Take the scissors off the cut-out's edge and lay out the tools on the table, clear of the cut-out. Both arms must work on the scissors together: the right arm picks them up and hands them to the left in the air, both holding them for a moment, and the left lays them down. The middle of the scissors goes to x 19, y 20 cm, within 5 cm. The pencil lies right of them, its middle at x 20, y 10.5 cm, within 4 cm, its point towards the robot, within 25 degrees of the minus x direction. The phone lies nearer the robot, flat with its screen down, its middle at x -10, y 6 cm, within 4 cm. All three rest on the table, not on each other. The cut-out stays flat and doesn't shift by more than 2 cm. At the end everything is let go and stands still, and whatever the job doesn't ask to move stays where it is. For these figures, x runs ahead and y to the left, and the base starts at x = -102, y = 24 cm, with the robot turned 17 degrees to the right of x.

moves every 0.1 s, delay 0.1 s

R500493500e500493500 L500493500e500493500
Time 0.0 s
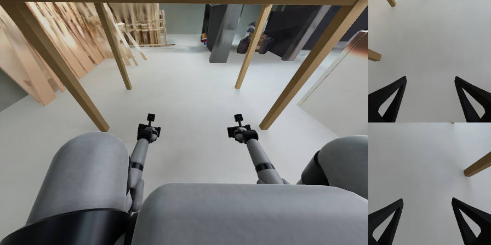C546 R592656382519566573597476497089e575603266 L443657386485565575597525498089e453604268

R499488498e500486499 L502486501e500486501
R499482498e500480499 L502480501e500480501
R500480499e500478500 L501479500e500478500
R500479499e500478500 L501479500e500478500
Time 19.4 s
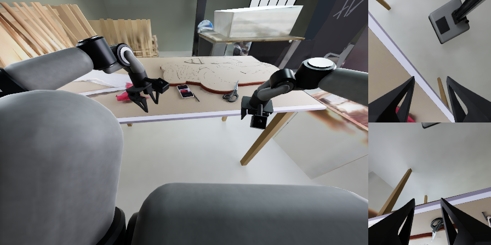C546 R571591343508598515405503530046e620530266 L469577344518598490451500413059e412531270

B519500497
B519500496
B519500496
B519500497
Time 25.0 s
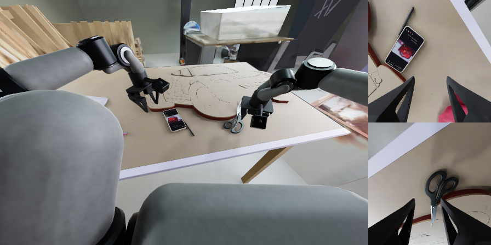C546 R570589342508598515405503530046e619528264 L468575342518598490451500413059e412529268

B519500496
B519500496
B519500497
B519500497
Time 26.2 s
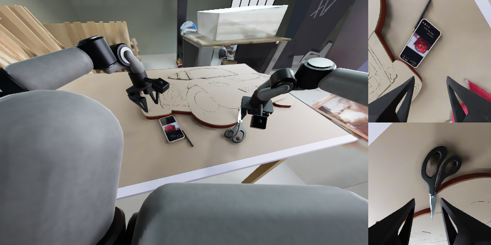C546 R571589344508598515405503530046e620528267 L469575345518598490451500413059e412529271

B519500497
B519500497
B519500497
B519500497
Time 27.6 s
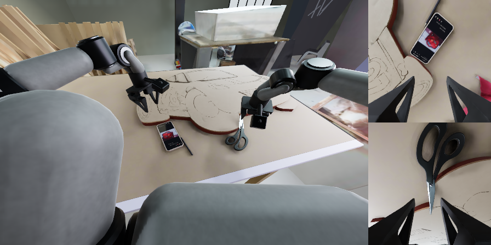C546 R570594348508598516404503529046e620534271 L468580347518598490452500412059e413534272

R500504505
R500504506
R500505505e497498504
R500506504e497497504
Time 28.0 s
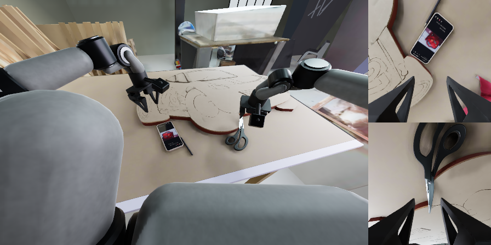C546 R571596351509598516404504529046e619536273 L468580347518598490452500412059e413534272

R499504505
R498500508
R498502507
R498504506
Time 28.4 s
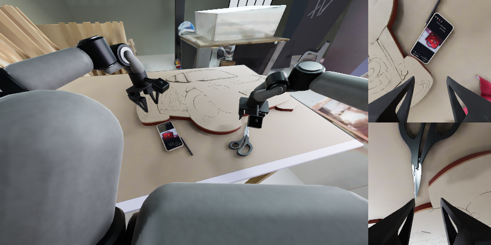C546 R571598352508598515404504529046e618537274 L468580347518598490452500412059e413534272

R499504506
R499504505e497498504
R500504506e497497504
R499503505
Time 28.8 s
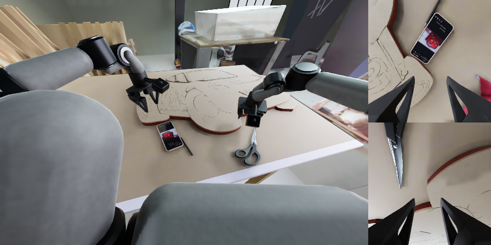C546 R571600354509598515404504529046e618538276 L468580347518598490452500412059e413534272

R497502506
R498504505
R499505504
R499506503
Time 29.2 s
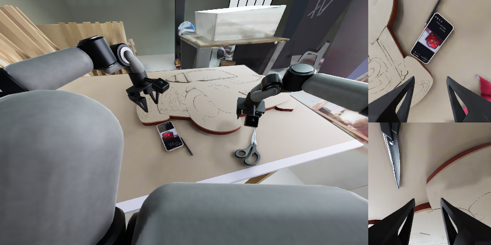C546 R571601356509598516404504529046e617538277 L468580347518598490452500412059e413534272

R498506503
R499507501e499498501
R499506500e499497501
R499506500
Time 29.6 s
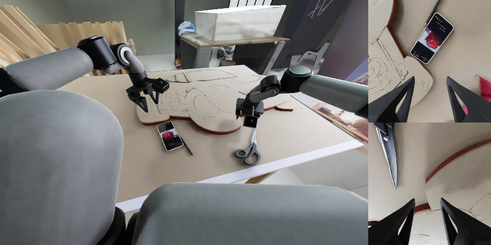C546 R571604356509598516404504529046e617539278 L468580347518598490452500412059e413534272

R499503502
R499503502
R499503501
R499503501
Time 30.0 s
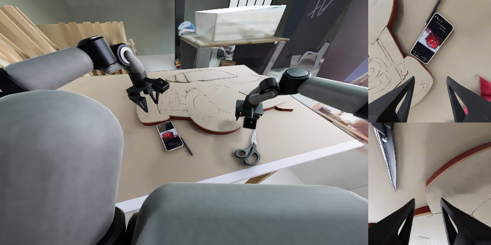C546 R571605357509598516404504529047e616539278 L468580347518598490452500412059e413534272

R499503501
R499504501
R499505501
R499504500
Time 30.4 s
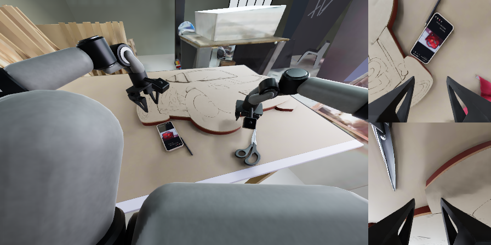C546 R571606357509598516404504529047e616540278 L468580347518598490452500412059e413534272

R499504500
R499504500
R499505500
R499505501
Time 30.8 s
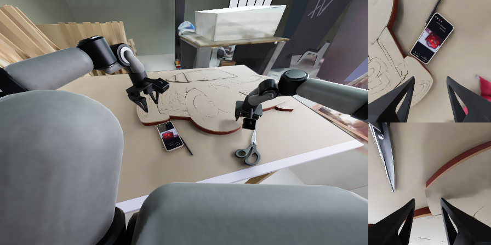C546 R571607357509598516404504529047e616540279 L468580347518598490452500412059e413534272

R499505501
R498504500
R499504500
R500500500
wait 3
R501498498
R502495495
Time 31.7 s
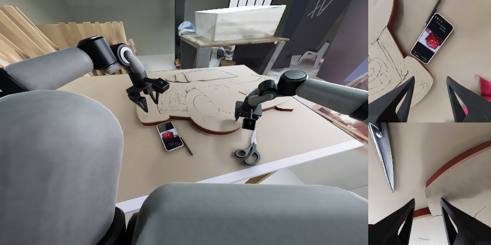C546 R571607358509598516404504529047e616540278 L468580347518598490452500412059e413534272

R504489489
R507485483500501500500
R511487475497505502500
R515492470495508504500
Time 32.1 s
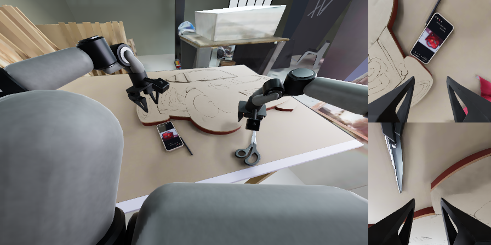C546 R574603352507599515405502531047e618535273 L468580347518598490452500412059e413534272

R518500467493510504500
R517502467492510504500
R513503472493508504500
R510503477495507504500
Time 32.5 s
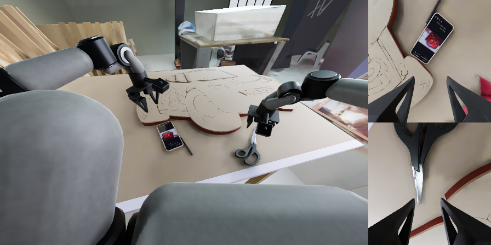C546 R579603341503600505409501541047e620528266 L468580347518598490452500412059e413534272

R506501485497505503500
R504501489497504502500
R500500494
R499500496
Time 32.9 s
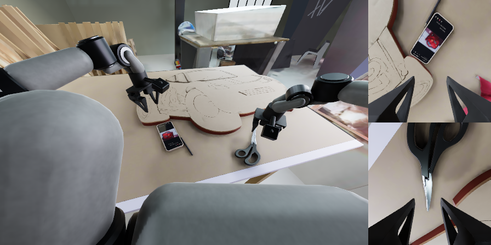C546 R582604336500600501412500547047e620524262 L468580347518598490452500412059e413534272

R499500498
R499500498
R499500498
R499499498
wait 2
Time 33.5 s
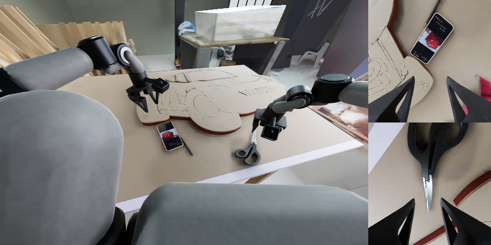C546 R582604336500600500412500547047e620524262 L468580347518598490452500412059e413534272

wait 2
R500502501
R500505502500499500500
R500505503
R500507504
R500507505501498500500
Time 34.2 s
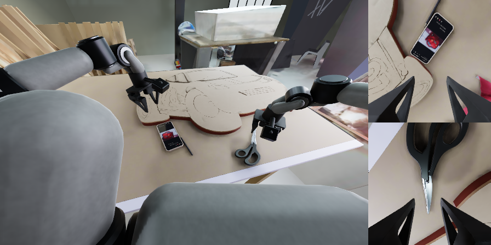C546 R582606336499600500412499547047e620525262 L468580347518598490452500412059e413534272

R500506504
R500506503
R501507504
R501506504500498500500
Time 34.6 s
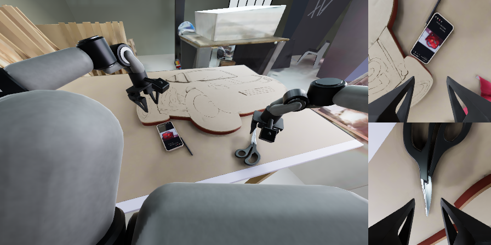C546 R582608337499600501411499546047e621527263 L468580347518598490452500412059e413534272

R500506503
R500507503
R500506503
R500506503
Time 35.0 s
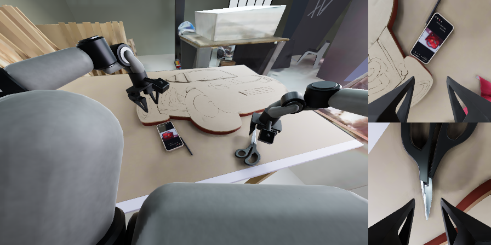C546 R582611337499600500411499545047e621528264 L468580347518598490452500412059e413534272

R500507503
R500506503
R501504502
R501504502
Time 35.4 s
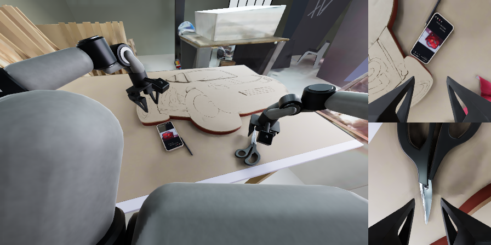C546 R581613337499600500410499544047e621530265 L468580347518598490452500412059e413534272

R501504503
R501503503
R501503502
R501503502
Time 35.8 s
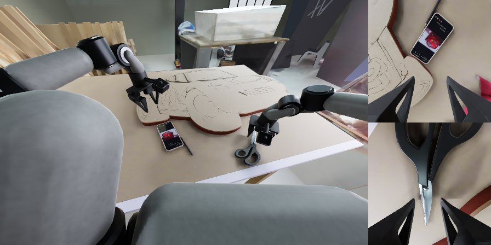C546 R581614337499600500410499545047e621530265 L468580347518598490452500412059e413534272

R501503502
R501503503
R501504503
R500504502
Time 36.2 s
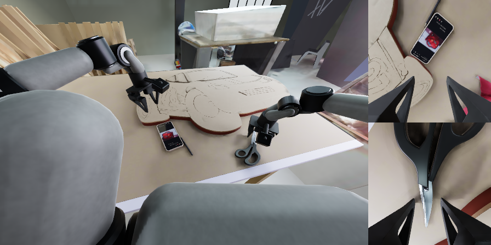C546 R582615337499600500411499545047e621531265 L468580347518598490452500412059e413534272

R500504502
R500500500
hold
hold
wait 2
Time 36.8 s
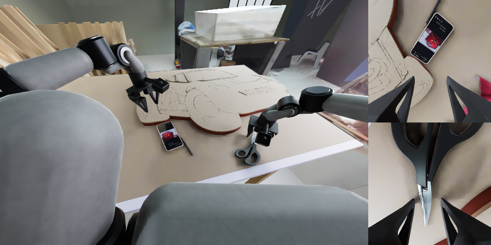C546 R581615338499600501411498545047e621531265 L468580347518598490452500412059e413534272

R502501500499500500460
R501501500499500500460
R499500500500500500466
R497500500500500501481
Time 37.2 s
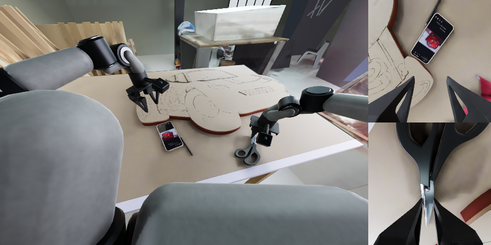C546 R582615337499600501411499545019e621531265 L468580347518598490452500412059e413534272

R499500501500500501481
R499500500500500501481
R498496500 L502498499500500498500
R498492500 L504497499501500496500
R499481501 L508495500504501492500
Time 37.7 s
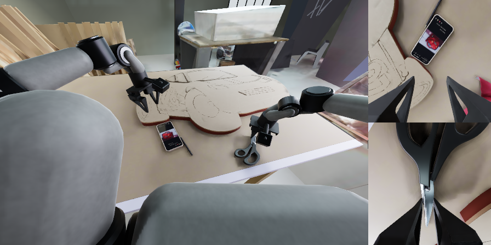C546 R582615337499600501411499545019e621530265 L469580347520598490452501412059e413534272

R499472501 L511493500506501490500e499482489
R494466503500500504490 L515493498506501487500e499480487
R486466506500500510490 L516491497506501485500
R479468509500501515490 L515489500508501485500
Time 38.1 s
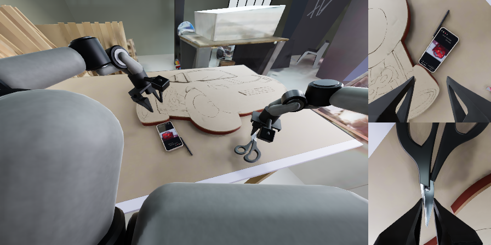C546 R578607337492600499411493545019e620528265 L474577346536593497452515413059e412529268

R476472511499502518490 L516491499507501485500
R468474513499501521490 L517493497506501484500
R463475514500501523490 L517492497507501484500
R461475513500501525490 L517492496507502485500
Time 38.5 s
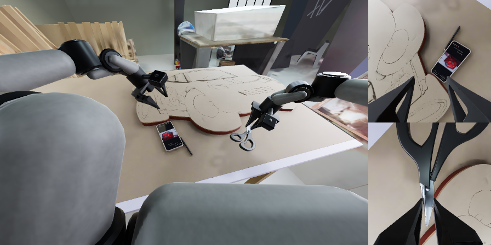C546 R568597340467594497417472548019e620528266 L481572347556583507457536417059e412525264

R462476512499502525490 L518493495506502485500
R463478511498502525490 L518494496505501484500
R462478511499501525490 L518494496505501483500
R462476512499501526490 L518494496506502484500
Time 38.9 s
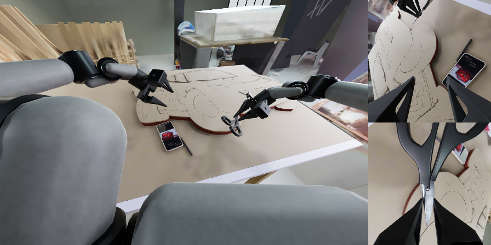C546 R551588345433574497435444552019e619535271 L489568346575565514466555423059e411524262

R462476511499501526490 L518494496506502484500
R462476511499501525490 L519493496506502484500
R462476511499501525490 L519494495506502484500
R462474512499501526490 L520493495506502483500
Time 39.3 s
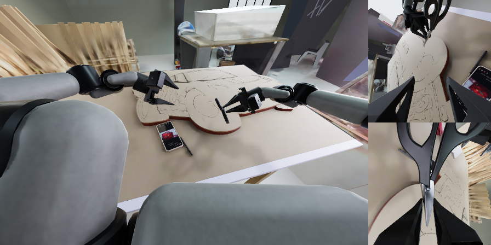C546 R539581349414551497456428554019e618543276 L494565345586549517476566429059e411527262

R463475511499501526490 L520492495506502483500
R465476510499501524490 L518493495505502484500
R468477509499501523490 L517493495505502485500
R475479508499501519490 L514495496504502488500e502513507
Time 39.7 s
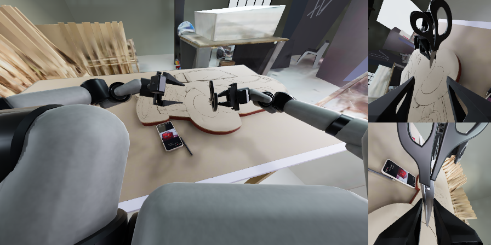C546 R523573353401516499486419557019e613556281 L502561344595525519492577437059e410534265

R480483506500501515490 L512495497503501490500e502510507
R487486505500501510490e491518504 L507494501503500494500
R492489504501500507490e493513503 L505491501504501496500
R497494502 L502497499
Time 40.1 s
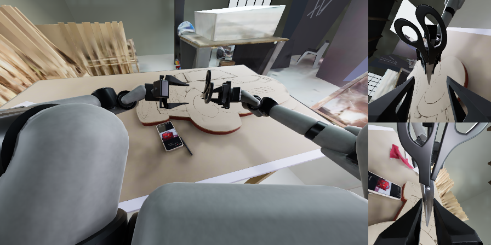C546 R518569356400501501499419558019e610563284 L505561343597515518499579438059e411538267

R498495499 L500497501
R500497500 L499499501
R500497500
R500496500
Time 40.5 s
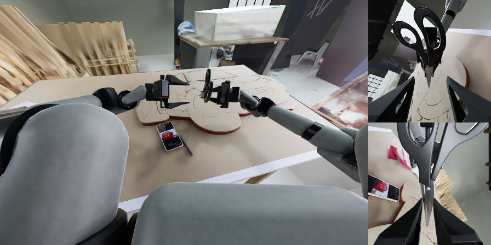C546 R517568356400500501501419558019e609565284 L505560343597514517499579439059e411539267

R500496500
R500497500
R500497500
R500498500
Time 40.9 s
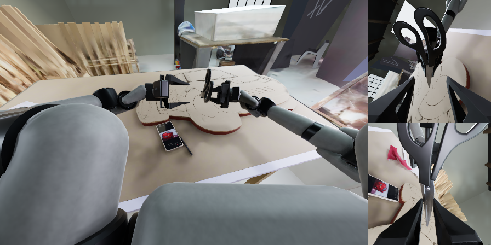C546 R517568356400499500501418558019e609565284 L505560343598514517499580439059e411541268

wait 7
L511502504499499499500
L520504507498498498500
L523505506498498498500
L520503502
L517503500
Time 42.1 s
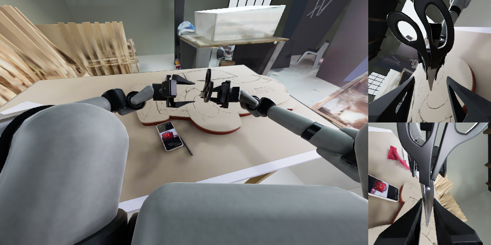C546 R517568356400499500501418558019e609565284 L511561346597513520502580440059e412545270

L514503500
L513503499
L509502498498501499500
L508502498
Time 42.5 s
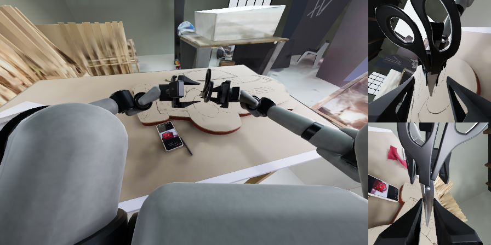C546 R517568356400499500501418558019e609565284 L516562347597511520504579439059e413549272

L508502499e503497505
L509503499e503496505
L507500502
L505498502
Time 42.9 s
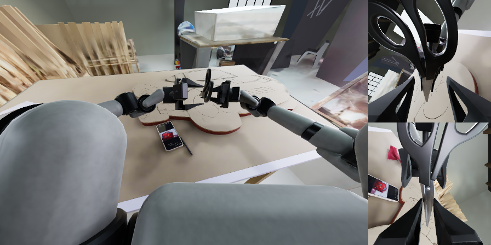C546 R517568356400499500501418558019e609565284 L519563346598511519503578438059e414550274

L503501501
L501501501500499501460
L501501501500499501460
L501501500499499501460
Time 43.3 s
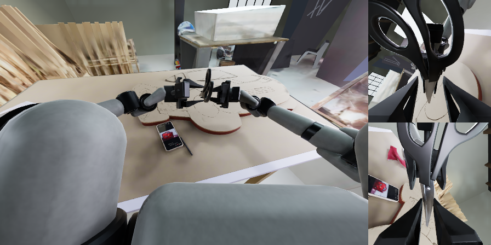C546 R517568356400499500501418558019e609565284 L519563347597511519503579439024e415550274

L501500500499500500476
L500501500499500500477
L501500499499500500477
L501500499499500500477
hold
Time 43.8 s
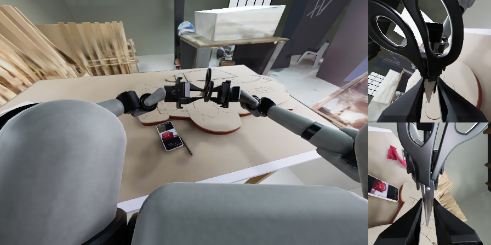C546 R517568356400499500501418558019e609565284 L519563347597511520503579438023e415550274

hold
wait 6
R500499500500500500540
R500499500500500499540
R500499500500500499540
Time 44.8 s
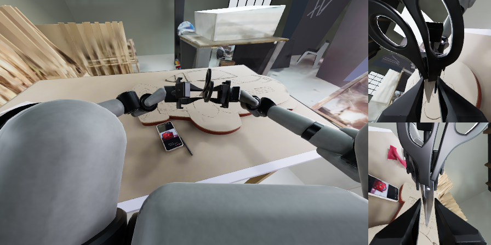C546 R517568356400499500501418558034e609565284 L520564347597512520504578438023e415550274

R501500500499500500540 L500498500
R500499500500500500531 L500498500
R500500501500500500517 L499498500
R500500500500500499505 L500498500
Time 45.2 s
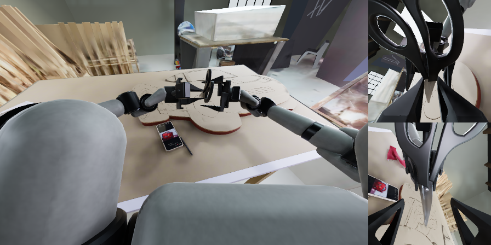C546 R517568356400499500501419558086e609565284 L520564347597512520503578437023e415550274

hold
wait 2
R501499500 L495499499
R502499500 L491498498
R504500500 L479498497501500502490
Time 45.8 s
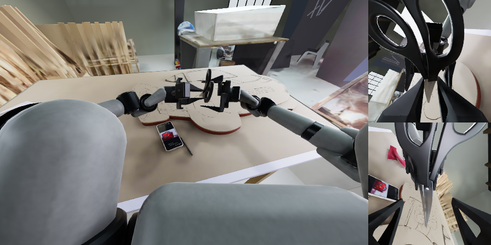C546 R517568356400499500501419558088e609565284 L519564347597511519503578437023e414549274

R505500500 L469497497501500503490
R507499500 L457503503501500510490
R509499500 L449510508501500516490
R510499500 L443515512502500521490
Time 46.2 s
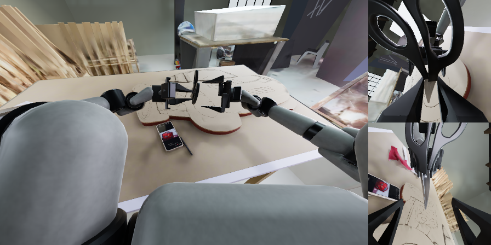C546 R519568355400499499500418558088e609564284 L504566346596523518493578438023e412540269

R510499502 L444512512502501522490
R509499501 L444513513502501523490
R509499500 L444513513502502524490
R508499498 L444514513502502524490
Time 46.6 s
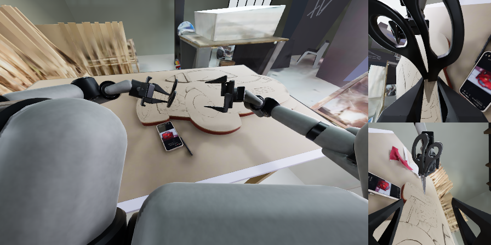C546 R521568355400500500500419558088e610563283 L482573351584552517467573440023e411533266

R507498497 L445514513502501523490
R506497496 L445514513503502523490
R504496495 L445513513503502524490
R505496495 L446513514502502523490
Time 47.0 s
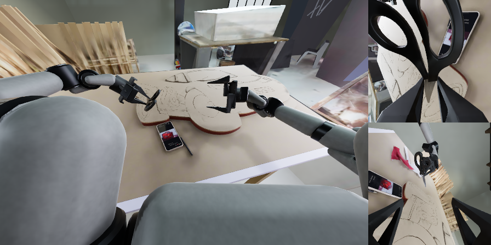C546 R523568354400501499499418558088e612561282 L458581356561577517443558442023e411532267

R506496496 L448513513502502523490
R506497496 L447514514502502523490
R505497496 L448513514502502522490
R504497495 L447513514502502522490
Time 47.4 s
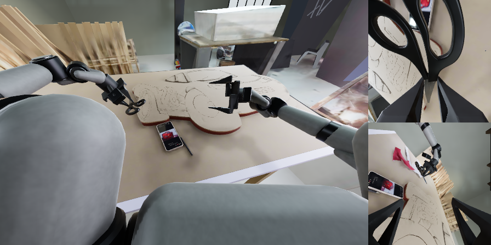C546 R524567352400502499498418557088e613560280 L438587360537592517427539445023e412535271

R504497495 L448513513502502522490
R504497494 L449514514502502521490
R504496493 L451514514502502520490
R503496493 L456518514502501517490
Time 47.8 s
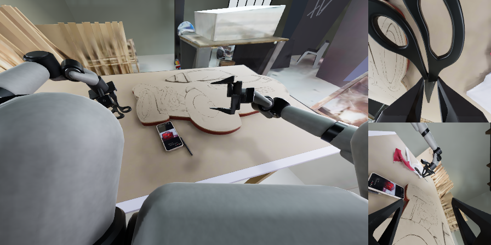C546 R526566350400501500499418557088e615558278 L413594366502598519416512448023e415542277

R503497493 L460520514501501514490
R503498494 L469523513501501508490
R503498494 L480526513500501503490
R503498495 L489521512
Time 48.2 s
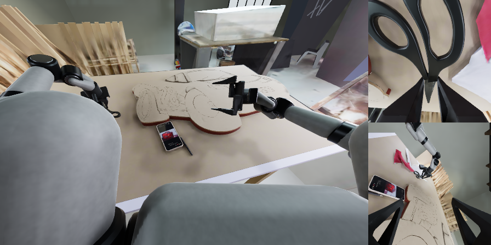C546 R526565348400501500499418557088e616556277 L397602370486597520415498448023e419549284

R502498496 L494517510
R502499498 L500507510502501498490e510491513
R502499498 L501502507e505486507
R501499499 L497498503
